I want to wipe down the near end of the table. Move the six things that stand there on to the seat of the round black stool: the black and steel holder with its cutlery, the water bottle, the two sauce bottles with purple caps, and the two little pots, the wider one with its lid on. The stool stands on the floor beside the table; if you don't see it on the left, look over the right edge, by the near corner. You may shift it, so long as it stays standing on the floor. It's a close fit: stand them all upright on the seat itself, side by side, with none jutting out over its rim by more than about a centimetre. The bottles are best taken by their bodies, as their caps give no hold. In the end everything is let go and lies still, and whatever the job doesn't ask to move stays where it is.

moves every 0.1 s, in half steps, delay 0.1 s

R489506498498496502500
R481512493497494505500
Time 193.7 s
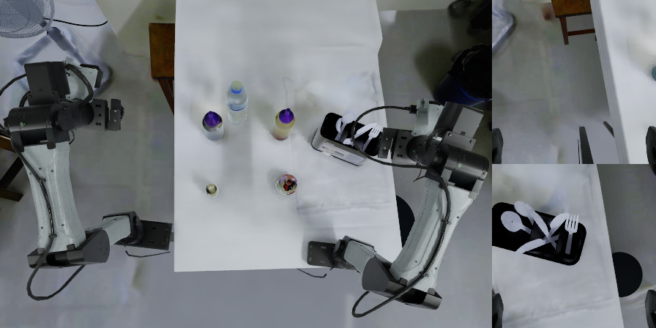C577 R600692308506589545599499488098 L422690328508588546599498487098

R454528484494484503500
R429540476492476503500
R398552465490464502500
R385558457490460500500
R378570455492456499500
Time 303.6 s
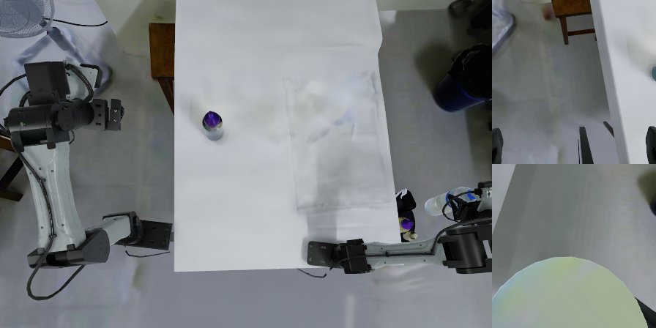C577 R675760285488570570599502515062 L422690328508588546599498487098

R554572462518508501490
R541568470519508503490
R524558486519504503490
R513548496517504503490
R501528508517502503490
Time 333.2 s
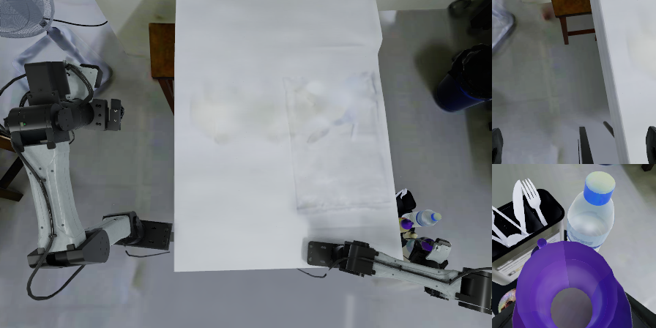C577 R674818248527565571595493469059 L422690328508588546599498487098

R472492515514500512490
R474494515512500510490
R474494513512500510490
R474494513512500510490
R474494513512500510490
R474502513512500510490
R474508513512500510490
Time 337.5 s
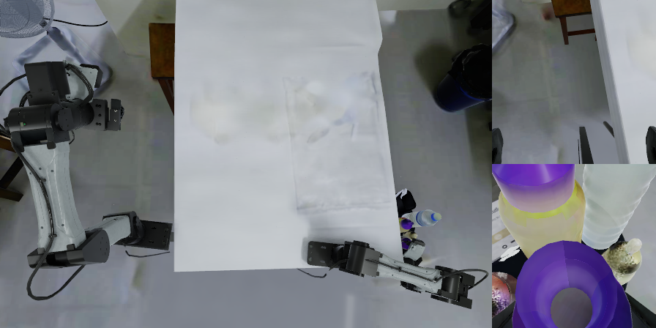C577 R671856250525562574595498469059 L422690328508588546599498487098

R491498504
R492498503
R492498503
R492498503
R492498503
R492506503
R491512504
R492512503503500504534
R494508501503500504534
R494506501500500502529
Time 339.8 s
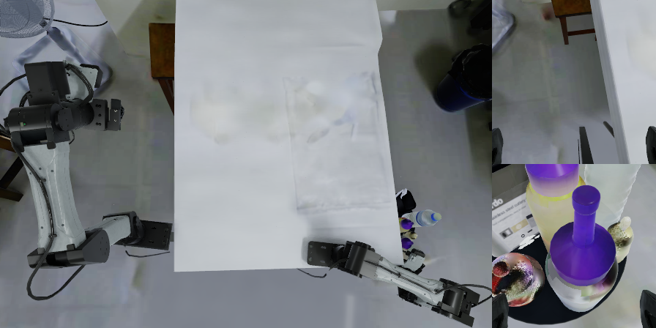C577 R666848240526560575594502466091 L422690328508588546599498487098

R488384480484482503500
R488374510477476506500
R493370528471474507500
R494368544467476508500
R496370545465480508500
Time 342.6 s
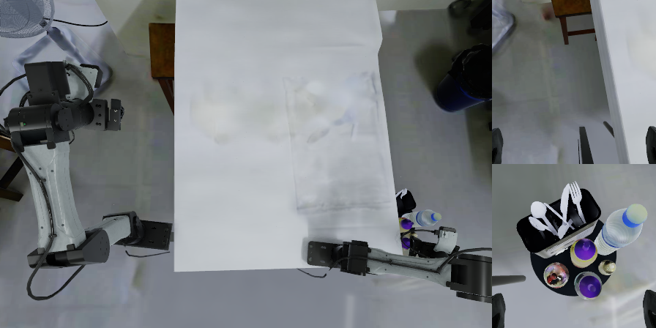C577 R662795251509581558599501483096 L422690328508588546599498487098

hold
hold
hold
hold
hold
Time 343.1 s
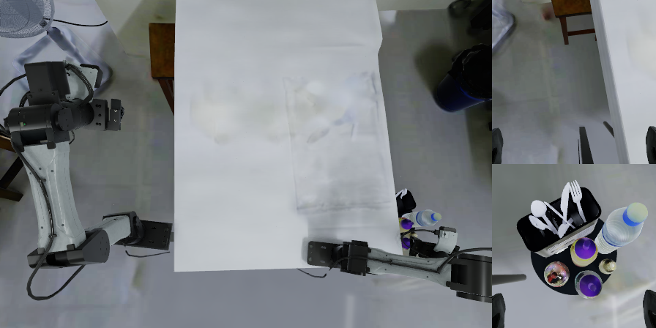C577 R663795251509582557599501483096 L422690328508588546599498487098

hold
hold
hold
hold
hold
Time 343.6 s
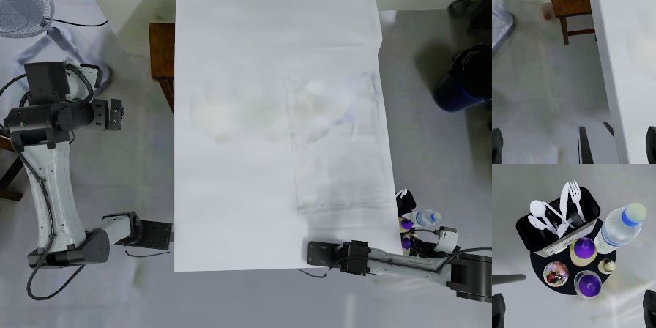C577 R663795251509582557599501483096 L422690328508588546599498487098

hold
hold
hold
hold
hold
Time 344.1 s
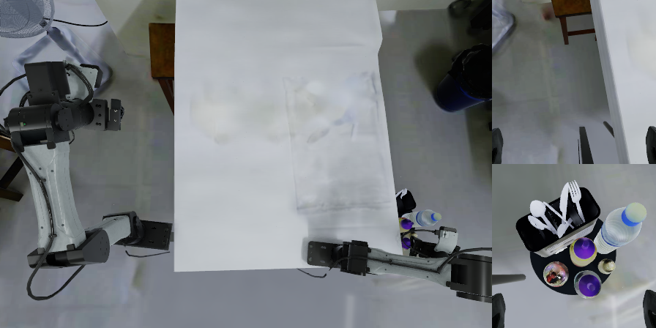C577 R663795251509582557599501483096 L422690328508588546599498487098

hold
hold
hold
hold
hold
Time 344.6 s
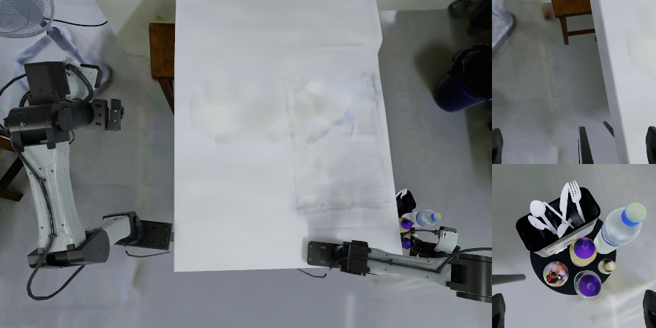C577 R663795251509582557599501483096 L422690328508588546599498487098

done
